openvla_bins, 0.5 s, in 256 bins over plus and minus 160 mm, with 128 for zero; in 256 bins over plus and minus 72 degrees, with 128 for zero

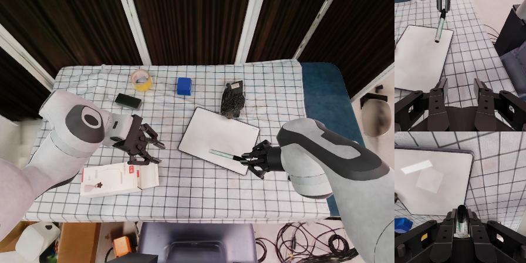R 170 96 744, -61 12 78, -31 87 -37, 15. L -128 70 700, 65 43 63, -21 90 -39, 40. Camera 857, -1 -40 -92

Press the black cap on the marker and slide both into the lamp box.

62 134 132 126 128 103 1 25 154 120 129 113 117 120
